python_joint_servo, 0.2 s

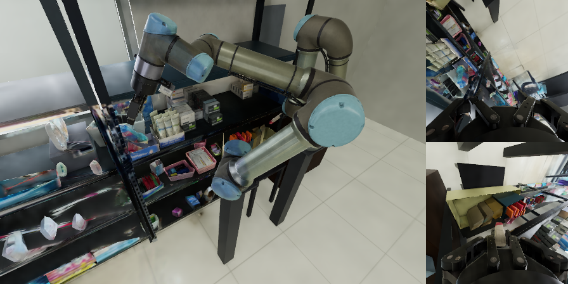R joints 0 -97 159 -119 -56 -93, 284 -370 10, 56 45 -69, -6 86 51, 30. L joints 130 -126 113 -103 -83 -16, 155 621 409, 24 38 -89, -85 53 0, 88. Camera -482 711 785, 65 -42 -64, -54 -84 1
right.servo_j([-0.007, -1.701, 2.773, -2.078, -0.979, -1.623])
right.gripper.move(0.030)
left.servo_j([2.268, -2.193, 1.969, -1.805, -1.447, -0.272])
left.gripper.move(0.088)

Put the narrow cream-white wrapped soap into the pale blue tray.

right.servo_j([-0.141, -1.721, 2.775, -1.999, -0.928, -1.751])
right.gripper.move(0.000)
